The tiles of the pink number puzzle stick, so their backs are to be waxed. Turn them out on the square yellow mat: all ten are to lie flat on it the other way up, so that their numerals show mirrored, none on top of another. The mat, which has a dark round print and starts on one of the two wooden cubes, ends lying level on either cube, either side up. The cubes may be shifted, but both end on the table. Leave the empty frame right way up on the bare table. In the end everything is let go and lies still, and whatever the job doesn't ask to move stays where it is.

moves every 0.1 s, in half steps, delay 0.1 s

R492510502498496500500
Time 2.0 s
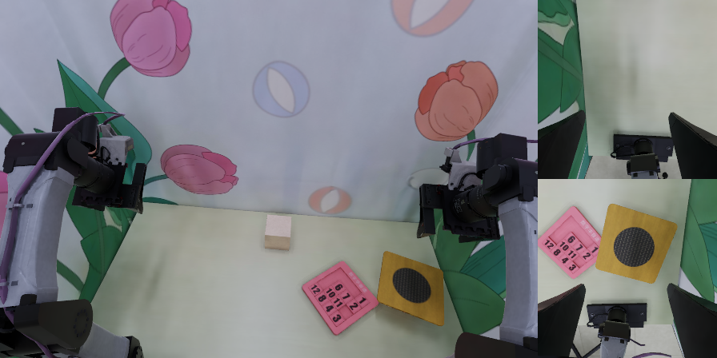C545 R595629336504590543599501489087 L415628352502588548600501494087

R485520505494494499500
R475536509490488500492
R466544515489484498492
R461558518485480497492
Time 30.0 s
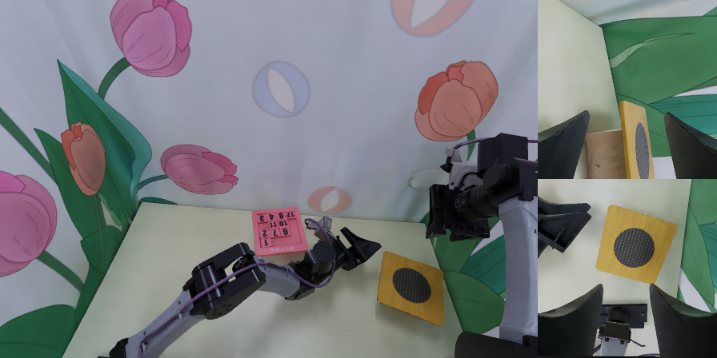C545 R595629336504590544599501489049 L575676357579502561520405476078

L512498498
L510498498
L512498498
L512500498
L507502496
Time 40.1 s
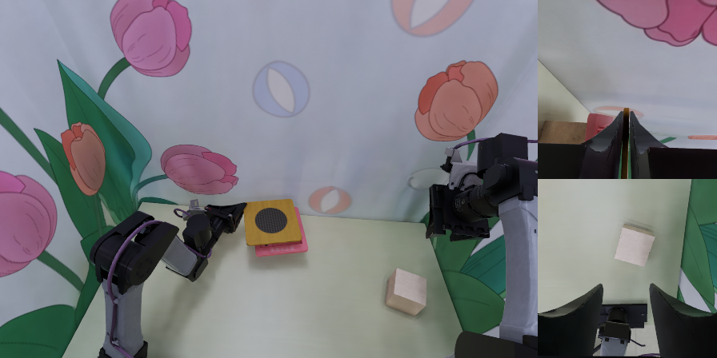C545 R595629336504590543599501489049 L480670392538503592501400503006

L500486508
L499488506
L499494504
hold
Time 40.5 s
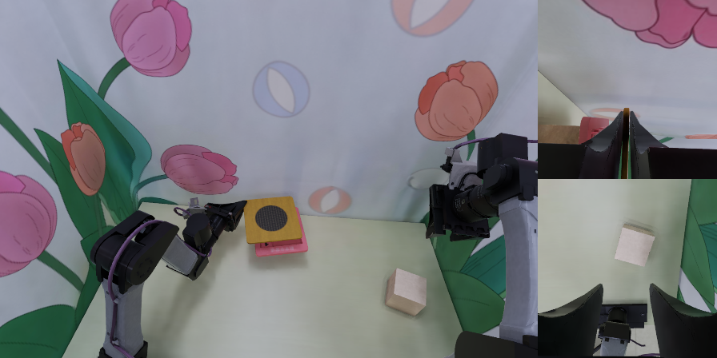C545 R595629336504590543599501489049 L480669393538501593500400501006

hold
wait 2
L506510501
L509520502
L513532503
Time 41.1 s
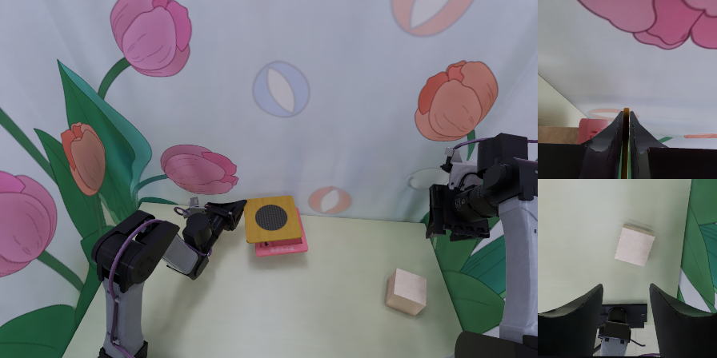C545 R595629336504590543599501489049 L481669393538500592500400500006

L515534501
L515528501
L513520501
L514516499
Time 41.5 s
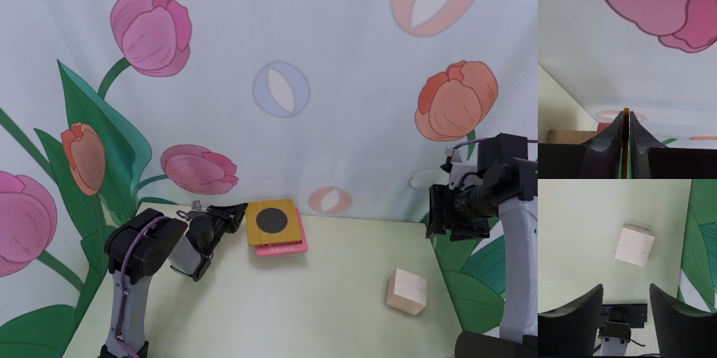C545 R595629336504590543599501489049 L481674394538500592500400501006

L516514497
L516516497
L514514497
L512514498
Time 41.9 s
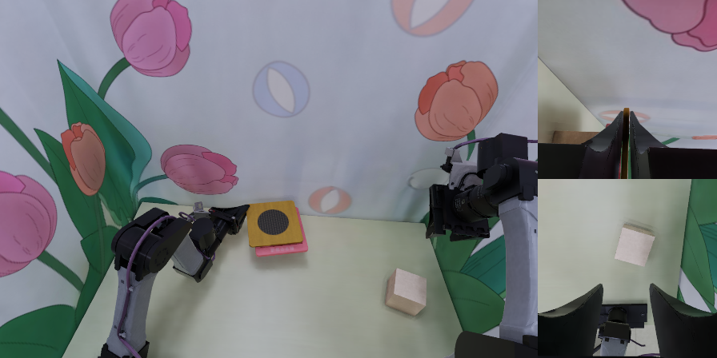C545 R595629336504590543599501489049 L482676395539500592500400500006

L511512496500500500495
L511510496
L509506496
L509502494
